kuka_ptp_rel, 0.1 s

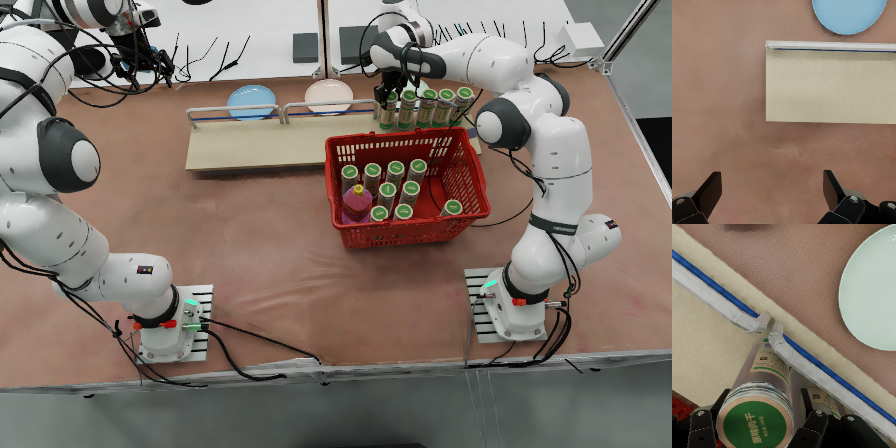R joints 19 43 10 -68 -9 104 -7, 646 -218 178, -11 -6 -99, 60 -80 -1, 63. L joints -2 3 0 -96 0 93 -4, 549 496 398, -9 0 -100, 1 -100 0, 89. Camera -293 11 1165, 44 -1 -90, -6 -100 -2

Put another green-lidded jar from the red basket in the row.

R: PTP_REL {A1 0.09, A2 0.03, A3 -0.09, A4 0.04, A5 0.06, A6 0.01, A7 -0.03}
R: GRIP(62.6)
L: GRIP(88.8)
